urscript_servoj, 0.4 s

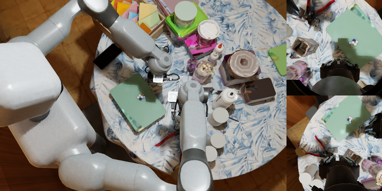R joints 52 44 -104 101 11 1 -63, 450 -215 171, 0 0 -100, 64 76 0, 15. L joints -30 -80 91 -80 -18 24 58, 462 -17 92, 0 -1 -100, -76 65 -1, 11. Camera 150 -333 1393, 16 22 -96, 81 -59 0
servoj([0.9090, 0.7666, -1.8089, 1.7640, 0.1971, 0.0209, -1.1069]) # right
rq_move(212) # right
servoj([-0.5259, -1.4013, 1.5804, -1.3932, -0.3137, 0.4208, 1.0139]) # left
rq_move(222) # left

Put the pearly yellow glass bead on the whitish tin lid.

servoj([1.0327, 0.5444, -1.9087, 1.9802, -0.0457, 0.3052, -1.1129]) # right
rq_move(211) # right
servoj([-0.4248, -1.4144, 1.5595, -1.2333, -0.2302, 0.3303, 1.0306]) # left
rq_move(237) # left
